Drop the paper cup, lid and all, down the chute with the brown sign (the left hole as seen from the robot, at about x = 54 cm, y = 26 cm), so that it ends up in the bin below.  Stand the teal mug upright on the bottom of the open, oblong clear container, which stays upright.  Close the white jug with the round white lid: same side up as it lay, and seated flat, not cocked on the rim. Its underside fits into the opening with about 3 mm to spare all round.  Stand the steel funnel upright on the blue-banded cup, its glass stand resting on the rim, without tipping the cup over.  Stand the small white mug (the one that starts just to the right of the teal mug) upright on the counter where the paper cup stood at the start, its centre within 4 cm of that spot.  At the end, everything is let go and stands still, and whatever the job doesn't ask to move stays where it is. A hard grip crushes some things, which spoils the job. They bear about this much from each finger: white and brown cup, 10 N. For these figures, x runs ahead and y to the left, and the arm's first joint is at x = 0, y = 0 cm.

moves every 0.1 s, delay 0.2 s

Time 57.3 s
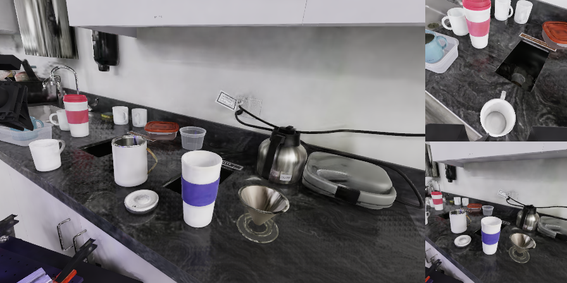C520 R375550389505555583600492500023

R544520471501518495519
R536517478500515495500
R539517479500516495500
R541521478500517495500
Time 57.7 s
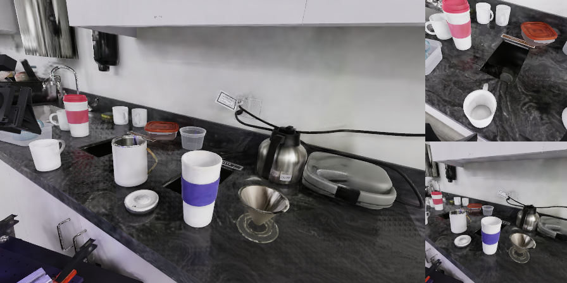C520 R384549380517549586599491486056

R546522473500519495500
R536519480499515496500
R537520481499515496500
R540523479499516496500
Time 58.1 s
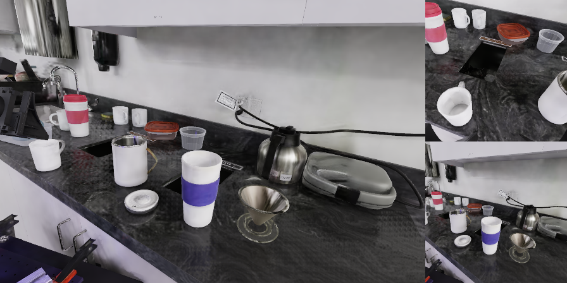C520 R394550375528544585596491473056

R545525476500517495500
R535520483500513496500
R535520483499513495500
R537522483499513495500
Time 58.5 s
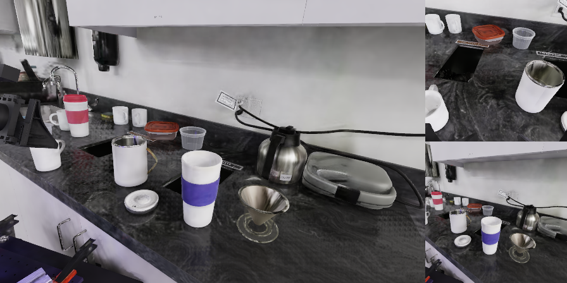C520 R405551368542539582590493458056

R542525479498514495500
R529523485497509496500
R527524487497508496500
R531526487498509497500
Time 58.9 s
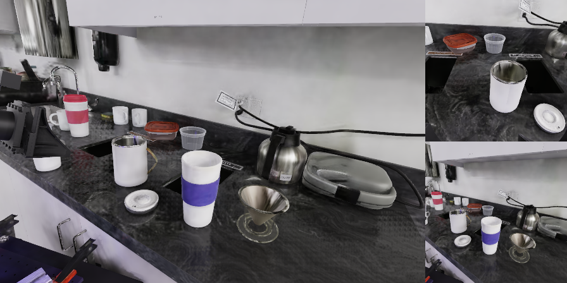C520 R418552362558531576581494441056

R535527484498512497500
R536530485499513497518
R536531487500514498518
R528531489498511499508
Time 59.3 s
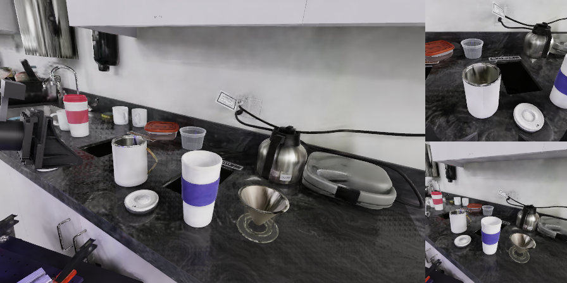C520 R429554358569524568571496429061

R527535493498513500500
R528538498500515500500
R523539495497514502500
R519543491495513504500
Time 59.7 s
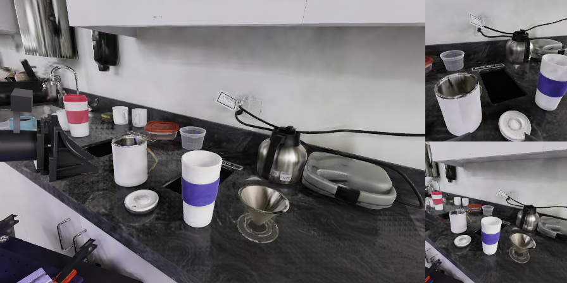C520 R439556357579515560561500420074

R518537492497512502500
R517537492497511502500
R514539490495509504500
R511536489495508504500
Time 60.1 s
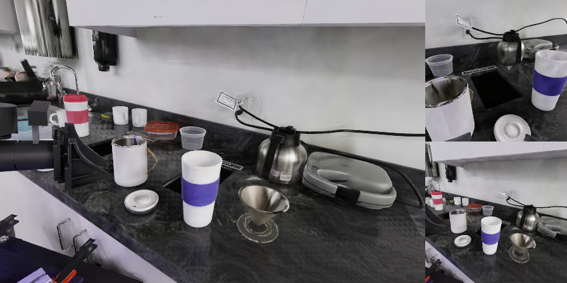C520 R444561359584512553553502415074

R509530490496507503500
R508529491496507503500
R508529489495507503500
R508529489495507503500
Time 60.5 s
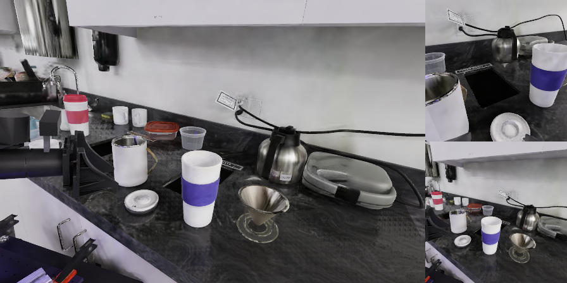C520 R447566360586512550550503413074

R507529488495506503500
R505526487495505503500
R503523487496505503500
R501521488496504502500
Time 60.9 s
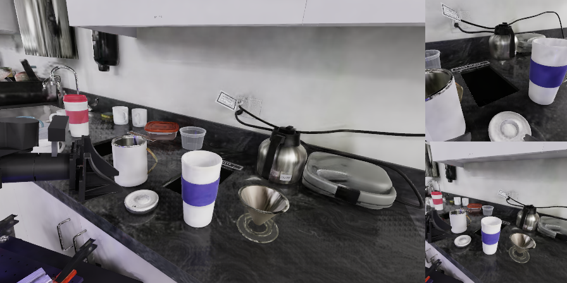C520 R449569361587514547547502412074

R501521488496504502500
R501521488495504503500
R501521488495504503500
R501516490496503502500
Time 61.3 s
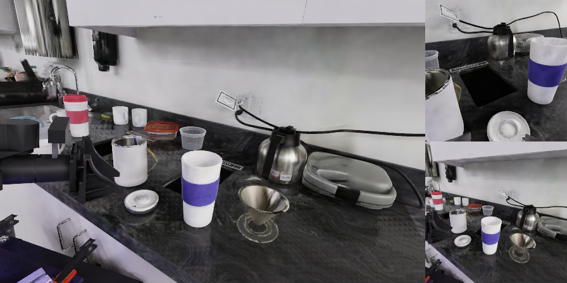C520 R450570360588513546547503412074

R501511493497502501500
R501504497
hold
hold
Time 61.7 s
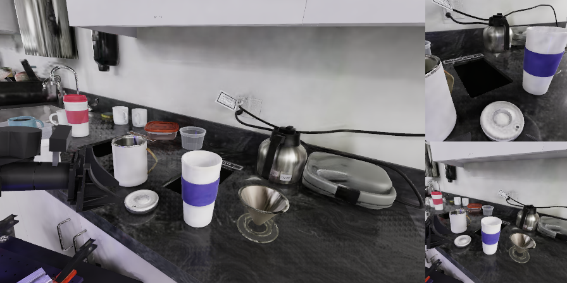C520 R450575358588518543544500410074

hold
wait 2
R505505501
R510510501
R510514501
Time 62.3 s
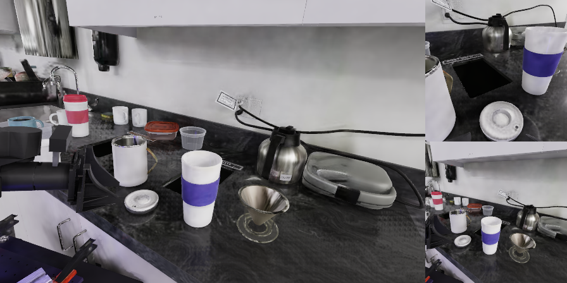C520 R450574358589516543543501410074

R506515502497497502500
R503510505498496501500
R502508507499496501500
R502509507498496501500
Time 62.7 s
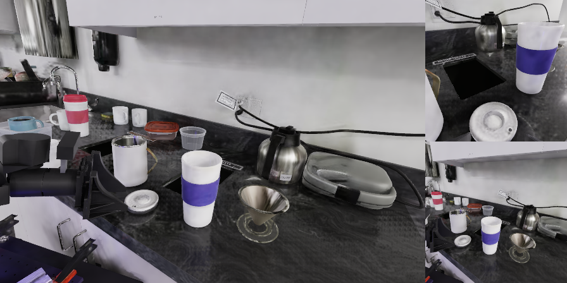C520 R455577356590516539540501408074

R503509506498496501500
R503508506499496500500
R502507506499496500500
R499507505498496501500
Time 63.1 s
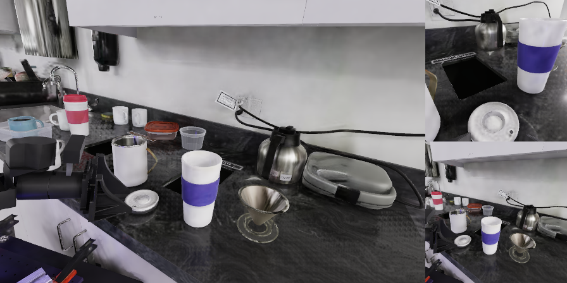C520 R457579357590516540540501408074

R497507504497497502500
R497506504497497502500
R497506504497497501500
R497506504497497501500
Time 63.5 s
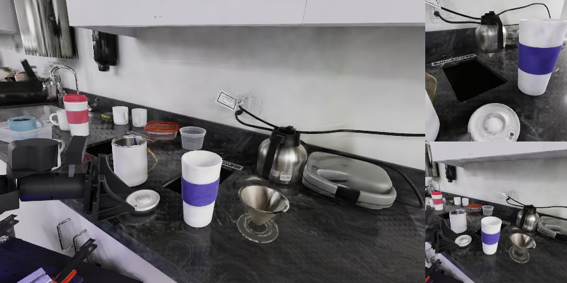C520 R457579358590515540540502409074

R497506503497497502500
R497506502497497502500
R497505503497497501500
R497505503497497501500
R498505502497498501500
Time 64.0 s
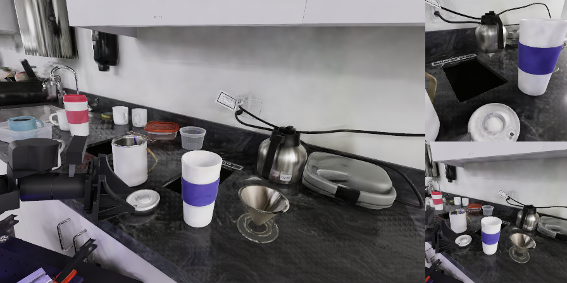C520 R457580358590515540541502409074

R499505501498498501500
R499504501
R498503501
R498502501
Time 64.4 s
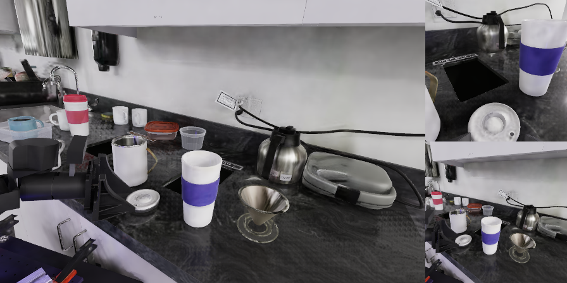C520 R457579358590515541542501409074

R499503500
R500502499
R499502499
hold
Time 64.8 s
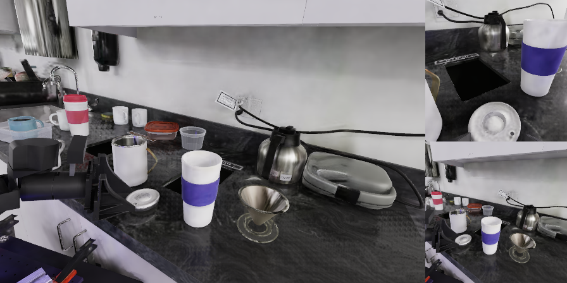C520 R457579359589516542543501410074

hold
R500502499
R500502498
R500501498
hold
R501501502
R503502504499500501500
R505503505
R506505505499500501500
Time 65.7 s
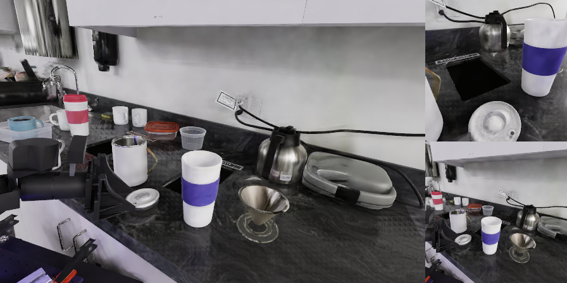C520 R457580359589516543543501410074

R504506503
R501505501
R500505499
R501504498
